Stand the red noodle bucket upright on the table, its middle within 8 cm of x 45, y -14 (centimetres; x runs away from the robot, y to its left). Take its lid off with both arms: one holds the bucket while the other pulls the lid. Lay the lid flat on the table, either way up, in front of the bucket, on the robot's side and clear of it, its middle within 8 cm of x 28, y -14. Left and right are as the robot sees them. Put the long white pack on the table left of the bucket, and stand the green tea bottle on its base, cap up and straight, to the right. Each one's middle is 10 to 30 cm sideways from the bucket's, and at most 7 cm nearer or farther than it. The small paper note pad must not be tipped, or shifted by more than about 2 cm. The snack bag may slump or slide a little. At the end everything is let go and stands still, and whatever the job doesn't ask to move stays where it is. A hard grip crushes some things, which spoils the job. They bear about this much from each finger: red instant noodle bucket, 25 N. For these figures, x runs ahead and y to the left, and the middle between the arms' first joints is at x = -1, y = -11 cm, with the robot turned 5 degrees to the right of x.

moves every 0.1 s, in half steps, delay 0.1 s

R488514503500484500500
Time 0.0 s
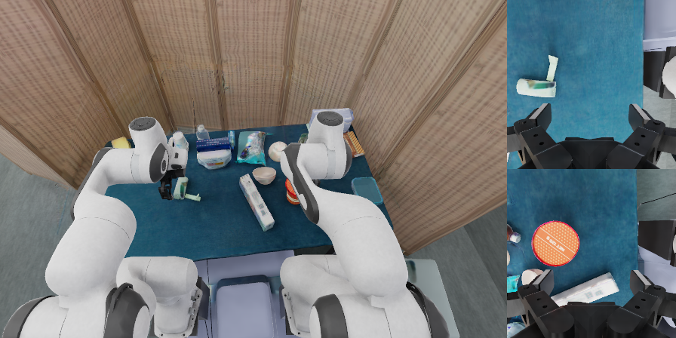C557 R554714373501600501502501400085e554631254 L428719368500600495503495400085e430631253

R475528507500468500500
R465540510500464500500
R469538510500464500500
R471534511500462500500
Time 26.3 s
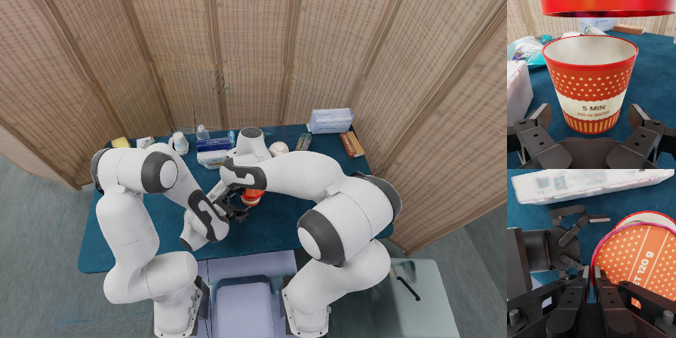C557 R491748378489599487570517570004e550624300 L491777385562534571575501434085e429639335

R503500476504512496496 L457448485495514509500
R501498472504512496496 L455448493492518513500
R501500470502514496496 L450444500490520515500
R502500484502508498496 L470466499493512509500
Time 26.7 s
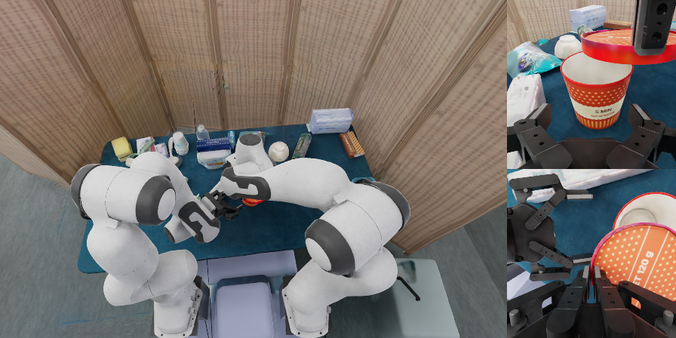C557 R492748373491599490576514563004e553623295 L482766383566542563567504426085e433627313

R502500484504506498496 L472472497495512507500
R502500480504512496496 L463468504493516511500
R501502470505514494496 L442446513492518515500
R502500482502508498496 L465462506495510509500
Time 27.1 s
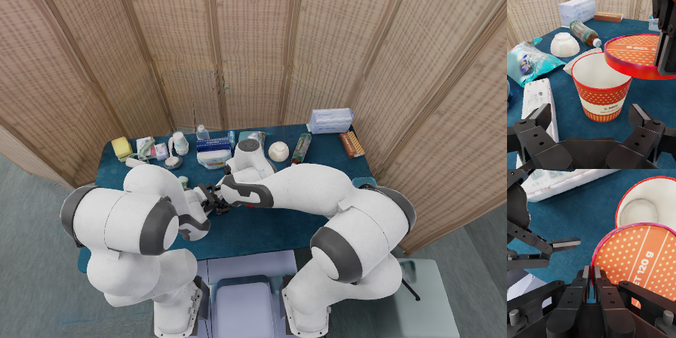C557 R492748369493599492581511557004e555623292 L475758384568550554559506420085e438624297

R504502486502508498496 L468476496493512507500
R504504482504514496496 L454474497493516509500
R501506470505516494496 L439452509492516513500
R500510468507518495496 L443454502493516511500
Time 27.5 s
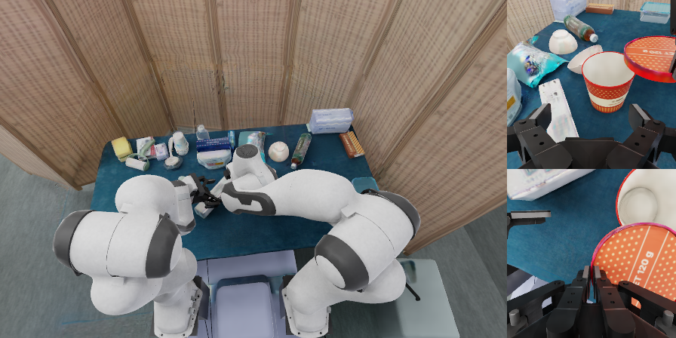C557 R492749365495600494586508550004e556623289 L466750385569557545551507414085e441624286

R503514472507520495496 L446464496490518513500
R503512478505516494496 L452472498493512507500
R503522474504512496496 L454470499493512507500
R503530474504512496496 L453472493493514511500
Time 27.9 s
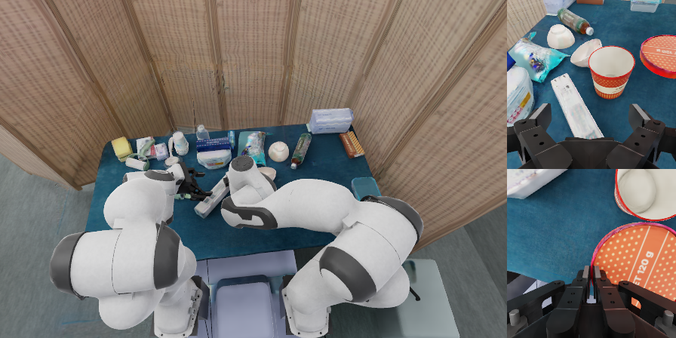C557 R492752359498600498592503539004e557623286 L456742386568564536541506409085e443624279

R501552472504508496496 L434462496492514513500
R499560478502504498496 L434462494493516511500
R497562494500504500496 L441468491493516509500
R498562498 L438466495493514511500
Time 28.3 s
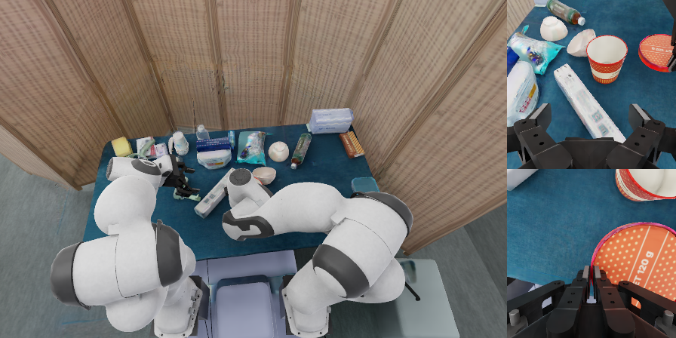C557 R493762354500600499594500535004e552623289 L444735386566571526531506405085e443625278

R496560502502504500496 L438468493491514511500
R496562502 L438468493491516511500
R498536502 L462482496495510506500
R498530502 L466484496495508506500
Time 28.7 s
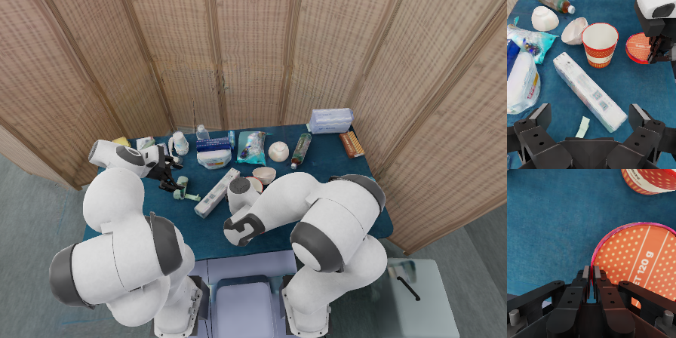C557 R492774354500600499595500533004e544624300 L433728385563576517521504402085e442624280

R498528502 L467488490495508507500
R498540500502502500496 L459480493495510507500
R500528502 L474488495496506502500e485498506
R498514504 L483496494496504502500e485498504
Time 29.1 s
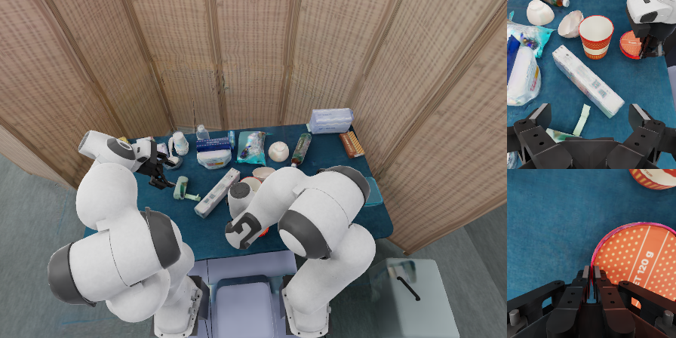C557 R492781353500600500595500532004e539626306 L426724385560579512516502401085e441624281

R500512502 L482494496496504504500
R500520502 L476490497497504506500
R500520502500502500496 L482492496498504504500
R498514504 L485496494498504502500
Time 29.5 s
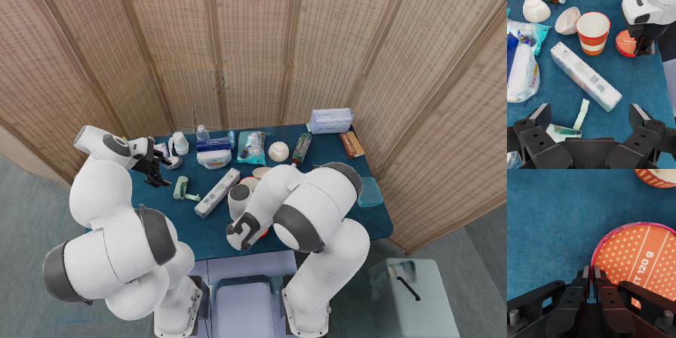C557 R492784354500600500595500532004e536628309 L423722385558581509513501401085e439624282

R498510502 L485496492496504502500
R498512500 L482494496
R500514500 L484496496498504502500
R500508502 L491498495
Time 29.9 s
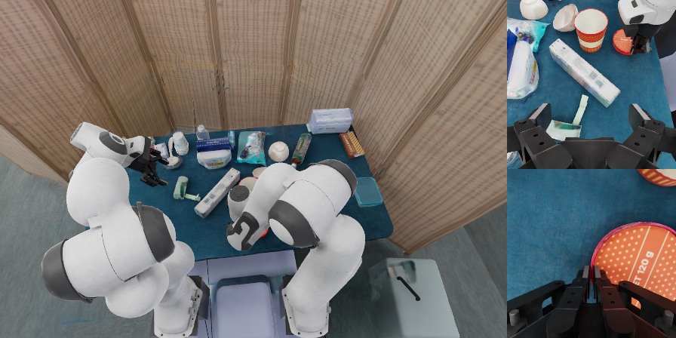C557 R491786354501600500595499531004e534629312 L420721385558581507512500401085e438624283

L497500494
L497502494
L496502496
L496502496
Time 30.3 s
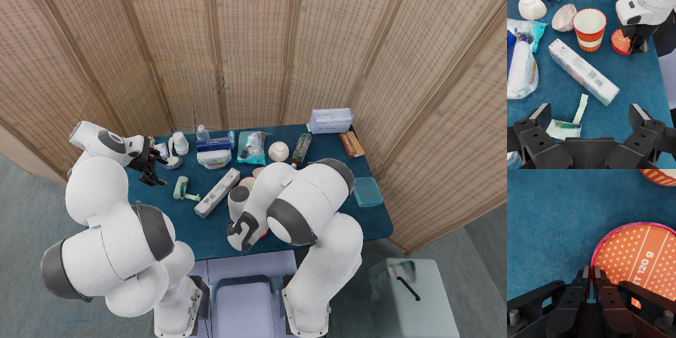C557 R491787354501600500595500531004e533629313 L420721385557582506510500401085e438624284

L496502496
L498502496
hold
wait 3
R500498500500500500540
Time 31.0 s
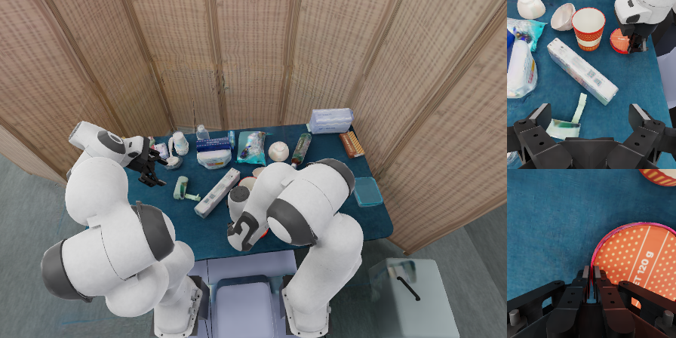C557 R491787354500600500595500531004e534629313 L419721384557582506510500401085e438624284

R500498500500500500540
R500476498500500500540
R500456498500500500540
R500418500500500500540
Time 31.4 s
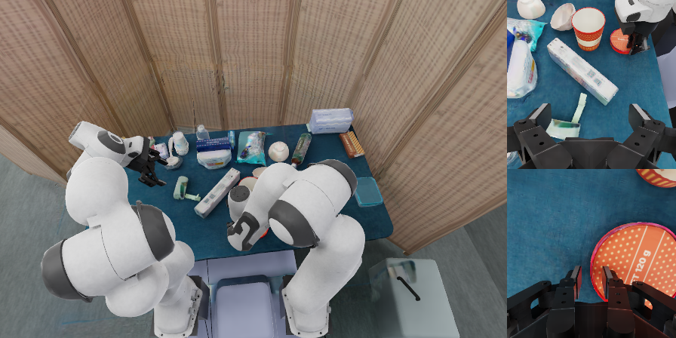C557 R491784354500600501595500531029e536628310 L419721384557582506510500401085e438624284

R500400498498500500540
R512396516500502498536
R525402531500504498527
R535436548504508498517
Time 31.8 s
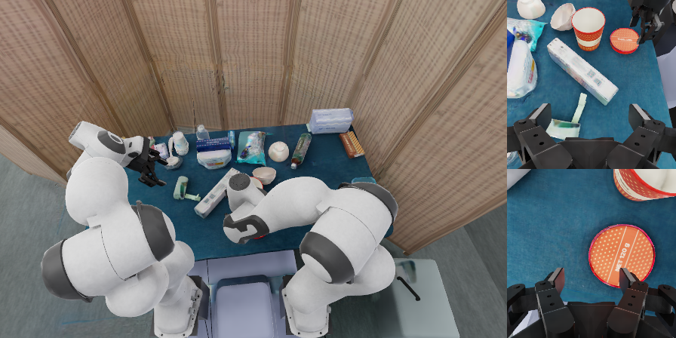C557 R493764356500600502595499530066e549623293 L419721384557582506510500401085e438624284

R536464552506510501508
R538490553508512499500
R538496557508512499500
R537498561508510499500
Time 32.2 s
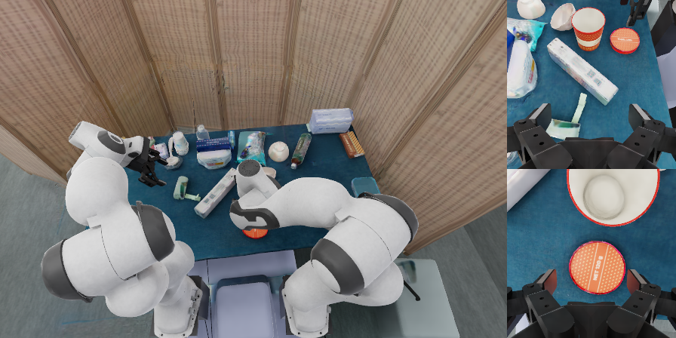C557 R501757367501600506598498522079e554623288 L419721384557582506510500401085e438624284

R535500560508510501500
R538502559508510499500
R538500559508510499500
R538500559506510499500
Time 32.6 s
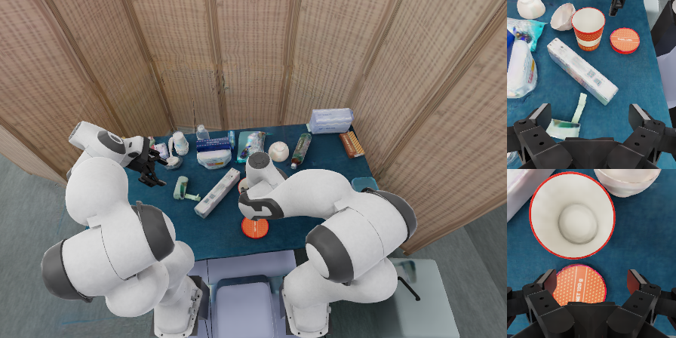C557 R509757380502599512599496514079e553623292 L419721384557582506510500401085e438624284

R537500561506510501500
R537500561508510501500
R537500561508510499500
R538502559508510499500
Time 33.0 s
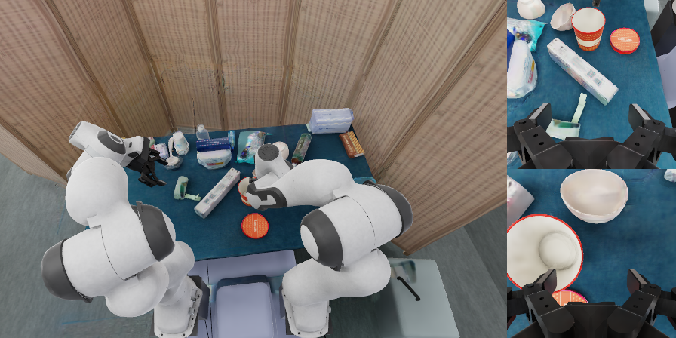C557 R518756392503598517600496506079e552623298 L419721384557582506510500401085e438624284

R537500561508510499500
R537500561508510501500
R538500559506510499500
R537500561506510499500
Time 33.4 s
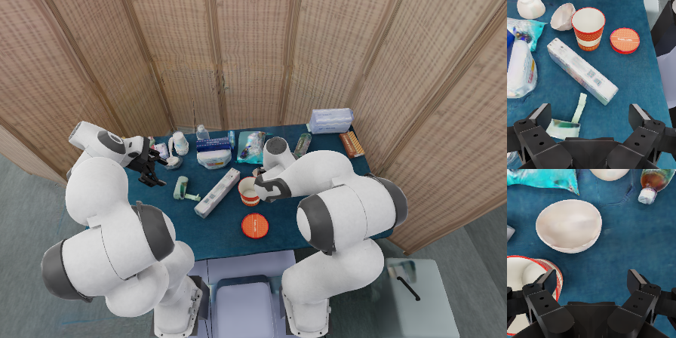C557 R526756404505597523600495498079e551624304 L419721384557582506510500401085e438624284

R537502561508510499500
R537502561508510501500
R538500559508510501500
R537498561508510499500
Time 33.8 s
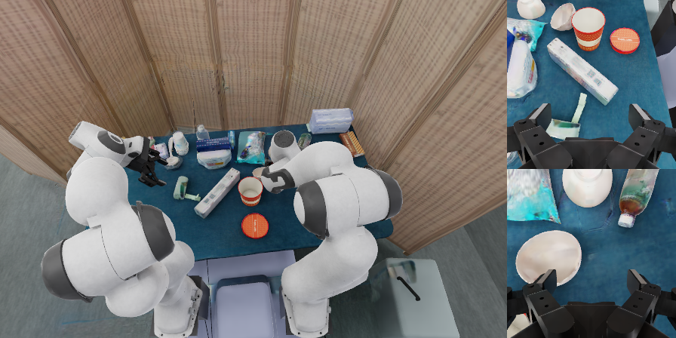C557 R535756416507596527599496490079e551626311 L419721384557582506510500401085e438624284

R537500561508510499500
R537502561506510499500
R537502563506510501500
R537500563508510499500
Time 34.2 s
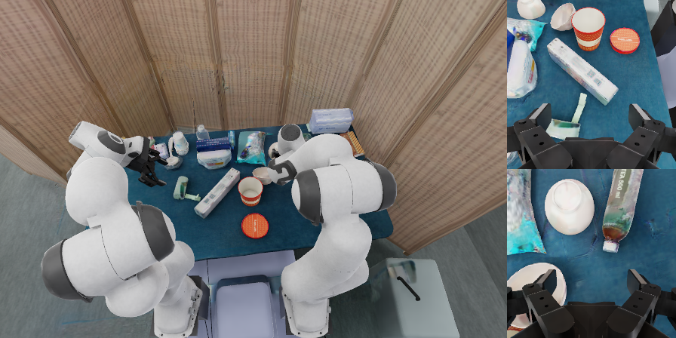C557 R543756428510594532598496482079e551629319 L419721384557582506510500401085e438624284

R537500561508510499500
R538502559508510499500
R537500563508510501500
R539502563508510501500
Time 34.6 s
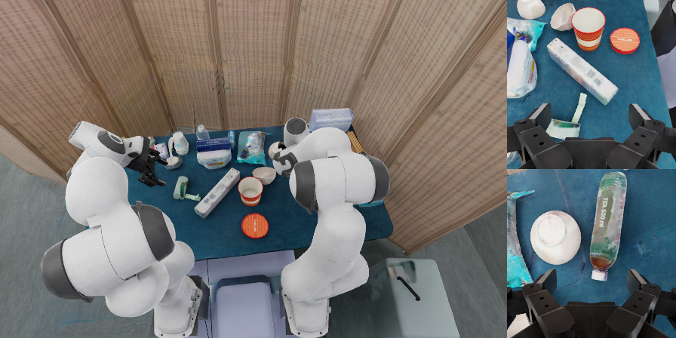C557 R552755440513592536597497474079e551632326 L419721384557582506510500401085e438624284

R537504561508510501500
R535512560508512499500
R534520558510514499500
R518518536506508499500
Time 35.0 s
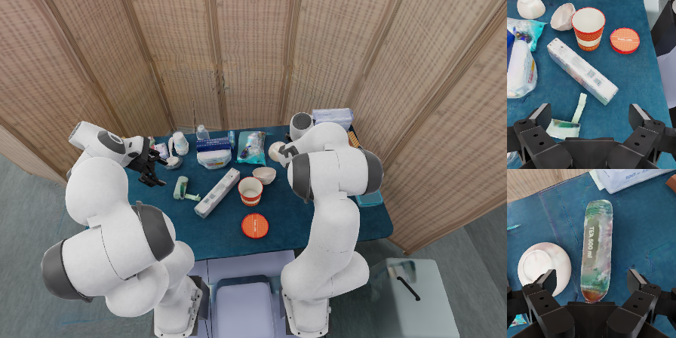C557 R560757452516590541594499466079e551637334 L419721384557582506510500401085e438624284

R511524525
R510528519
R515534528502502500500
R506524519
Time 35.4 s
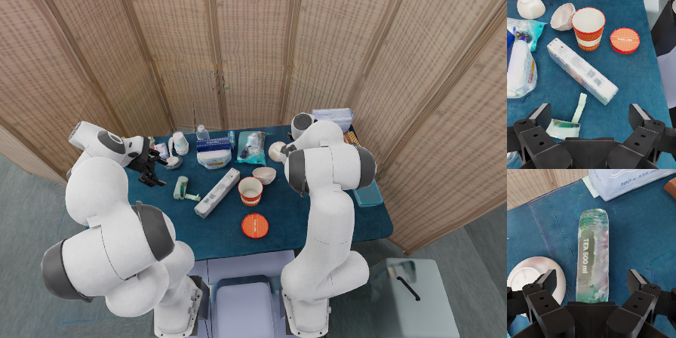C557 R564762457518589542593499463079e550641340 L419721384557582506510500401085e438624284

R497516508
R498514504
R502522502
R499522506
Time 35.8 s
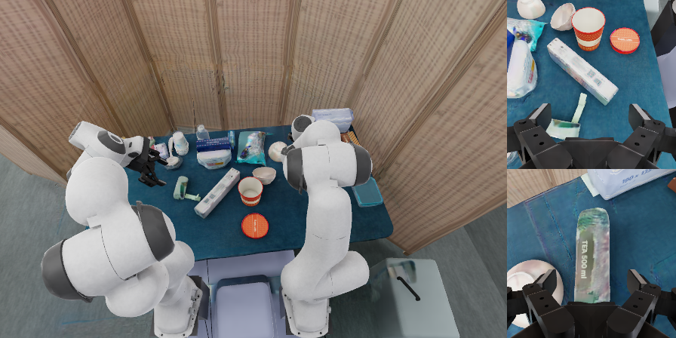C557 R565766458518589542593499463079e549644344 L419721384557582506510500401085e438624284

R497516506
R497512506
R500514504e505510511
R500516504
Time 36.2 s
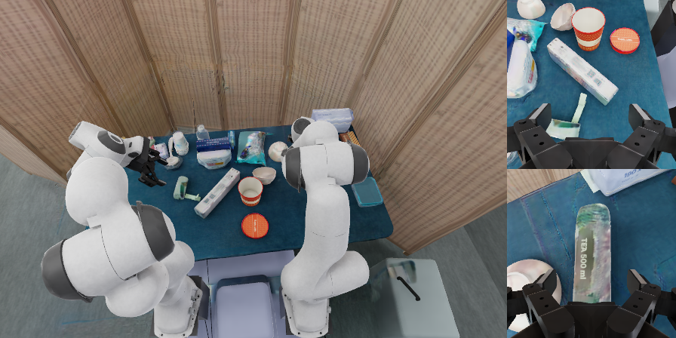C557 R565770459518589542593499463079e549646346 L419721384557582506510500401085e438624284

R500510504
R499504506
R497498506
R498500504
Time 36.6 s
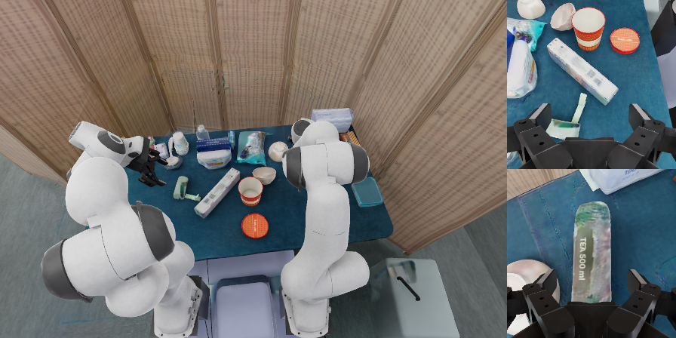C557 R565771459518589543593499463079e550647347 L419721384557582506510500401085e438624284

hold
hold
hold
hold
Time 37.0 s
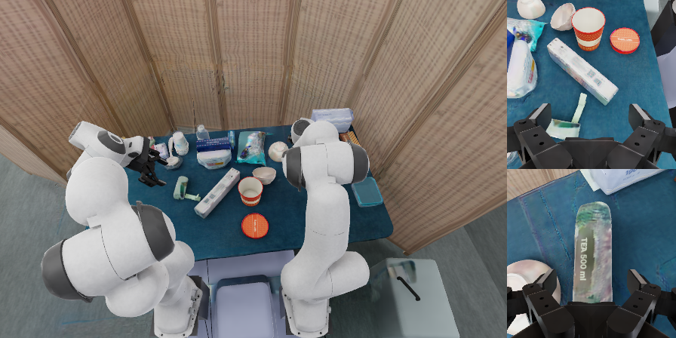C557 R565771459518589543593499463079e550648347 L419721384557582506510500401085e438624284

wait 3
R503514506
R508530515500502500500
R512544521
R509540523502502502500
R506530519
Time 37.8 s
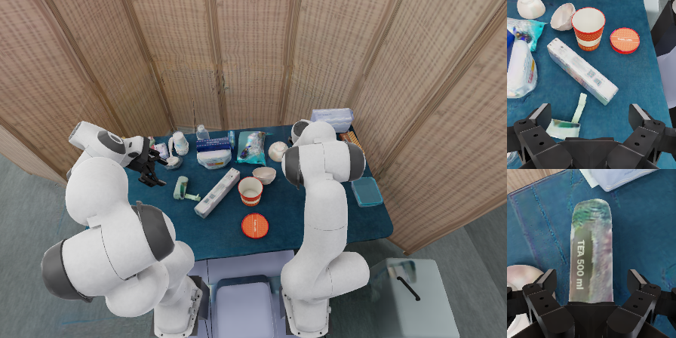C557 R567778462518589542593499462079e550652351 L419721384557582506510500401085e438624284

R503512510
R501510508
R501512506
R505518509
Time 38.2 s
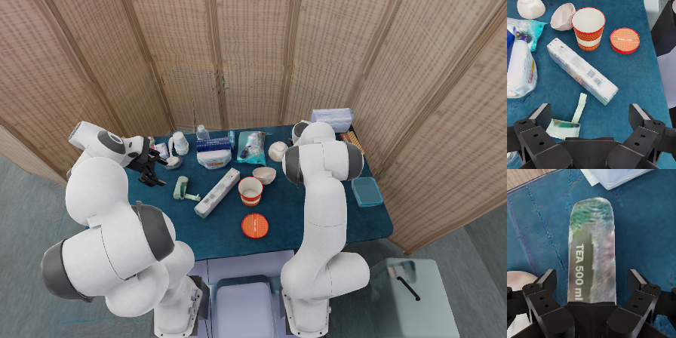C557 R567781464518589542592500462079e550655354 L419721384557582506510500401085e438624284

R505516509
R501512508
R501510508
R501512508
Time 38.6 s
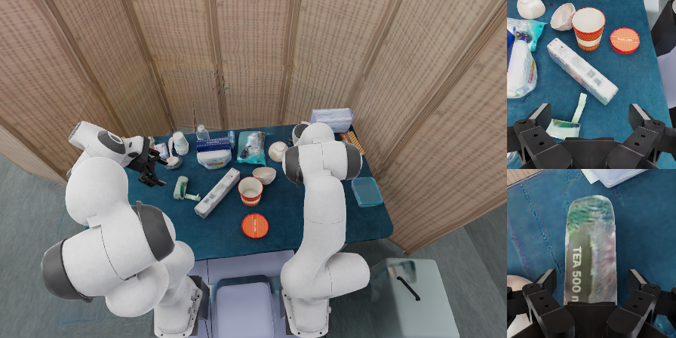C557 R568785466518589542592500462079e551658356 L419721384557582506510500401085e438624284

R502508504
hold
hold
hold
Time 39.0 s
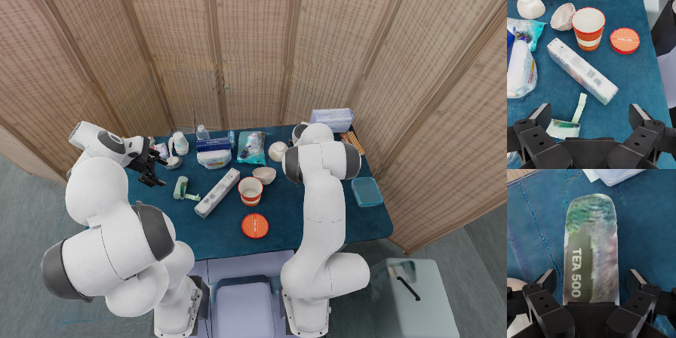C557 R568786466518589542592500462079e551660357 L419721384557582506510500401085e438624284

hold
hold
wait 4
R502500500500502498460
R502500500500502498460
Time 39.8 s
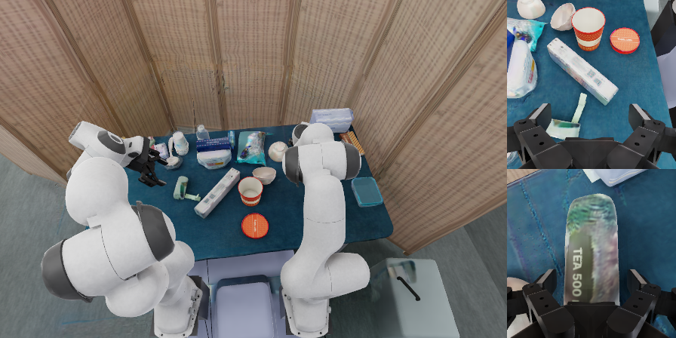C557 R568786466518589542592500462077e551659357 L419721384557582506510500401085e438624284

R500500502500500500460
R500502500498500500460
R504502500498500500460
R502502500498500500460
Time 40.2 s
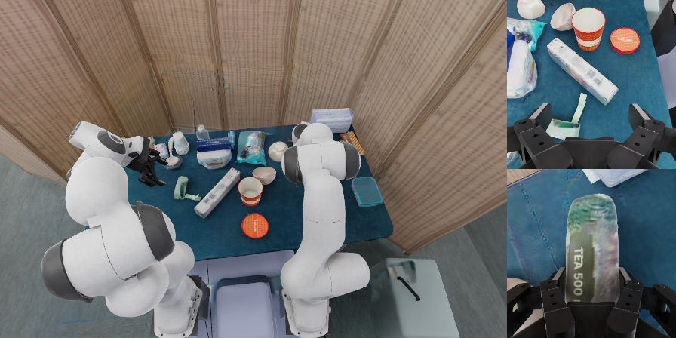C557 R568786466518589542592500461054e551659357 L419721384557582506510500401085e438624284

R500502500500500500460
R500502500500500500460
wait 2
R498480498489500505490
R499458494481500508490
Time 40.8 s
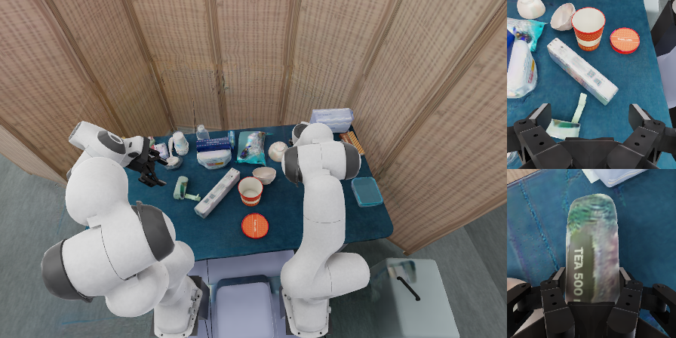C557 R568786466518589541592499461054e552658356 L419721384557582506510500401085e438624284

R493434477468500512490
R488422468468500514490
R479444459464500518490
R481462460466498518490
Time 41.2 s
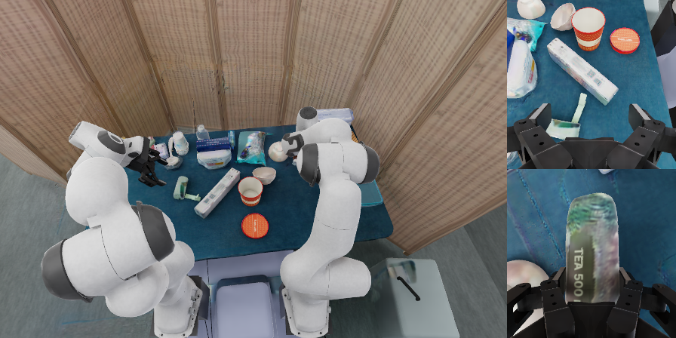C557 R567775460510597520592499461054e560652351 L419721384557582506510500401085e438624284

R485474456464498516490
R482470450466500516490
R476470443466500516490
R477472439466500516490
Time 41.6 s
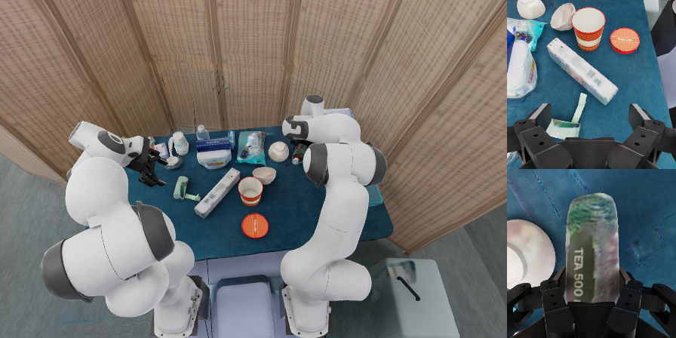C557 R563771449498600494592499461054e564650349 L419721384557582506510500401085e438624284

R481476433464500514490
R479476437466500514490
R477476439466500514490
R479476437466500516490
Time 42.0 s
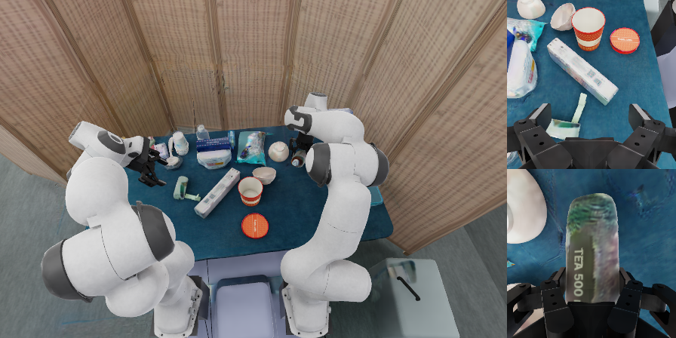C557 R559769435487594468592499461054e566651350 L419721384557582506510500401085e438624284

R481476439466500516490
R481474437466500514490
R479476437466500514490
R477474437466500514490
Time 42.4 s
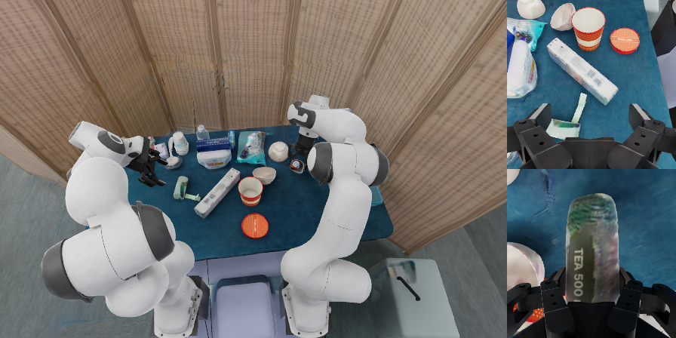C557 R555766421478581445592499461054e568654352 L419721384557582506510500401085e438624284

R481476439466500516490
R484478446466500514490
R490482469479500508490
R491484477481500508490
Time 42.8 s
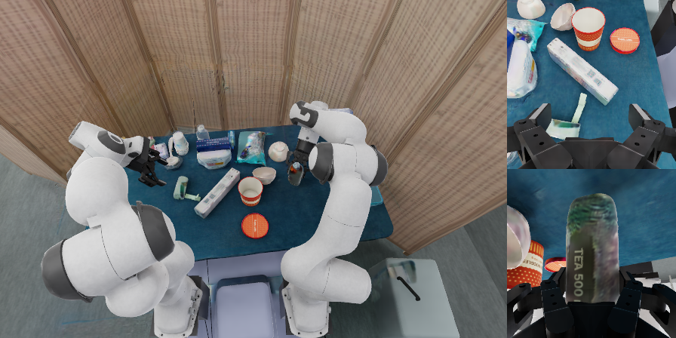C557 R551763408470563428592500461054e569658355 L419721384557582506510500401085e438624284

R491480473479500510490
R491482471477500509490
R496492481487500505490
R492488483494500501490
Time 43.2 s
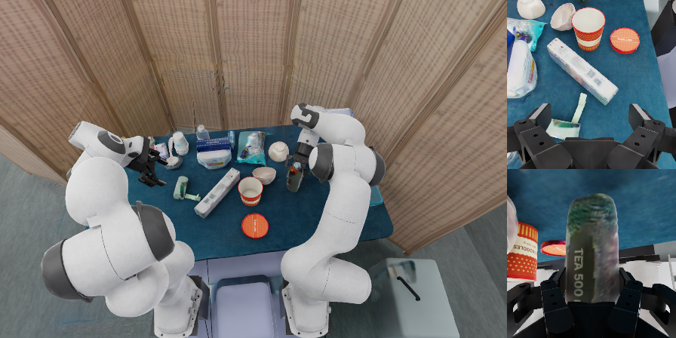C557 R549763403466550420592500461054e571663357 L419721384557582506510500401085e438624284

R492486483496500500490
R496490483496500500490
R496492485
R496492485496500502490
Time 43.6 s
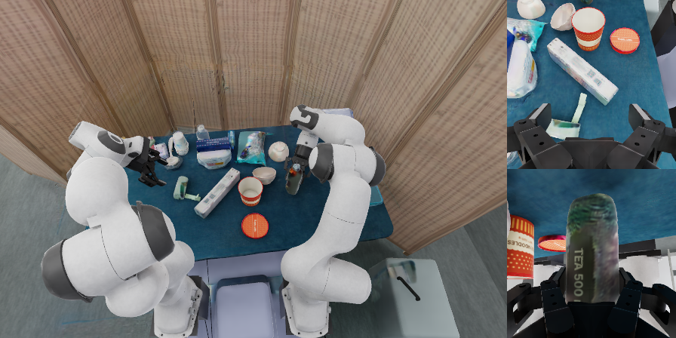C557 R548762400466547419592499461054e571663357 L419721384557582506510500401085e438624284

R496490485
R497490492
R500488498
R500488500
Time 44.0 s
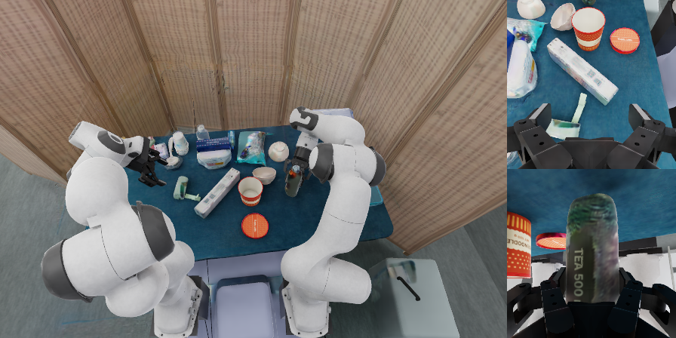C557 R547763398466546418592499462054e571662357 L419721384557582506510500401085e438624284

R500490500
R500490498
R500490498
R500490498
R500494500
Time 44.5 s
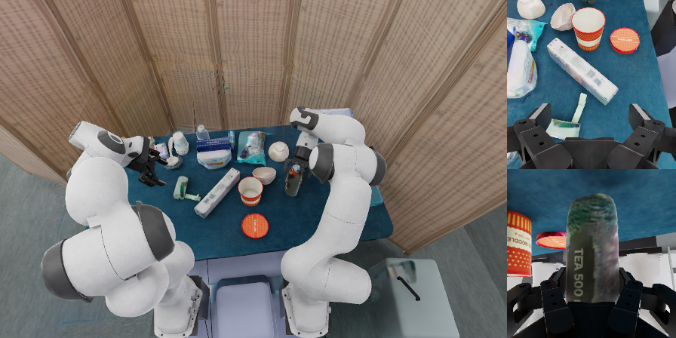C557 R547762398466546418592499462054e571662357 L419721384557582506510500401085e438624284

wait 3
R500510500
R500518500
R500518500
R502514502
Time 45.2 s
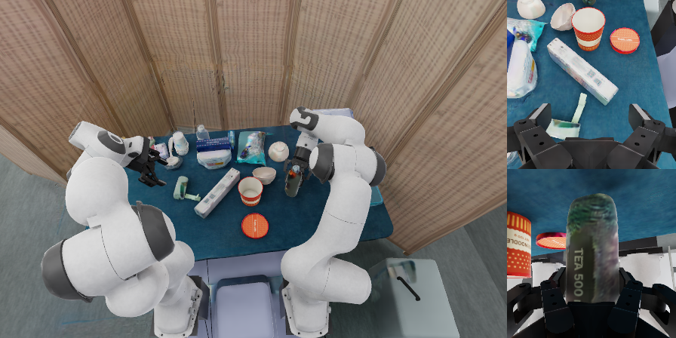C557 R547763397466545418592499461054e571662357 L419721384557582506510500401085e438624284

R502510502
R504516502
R502520500
R504516502
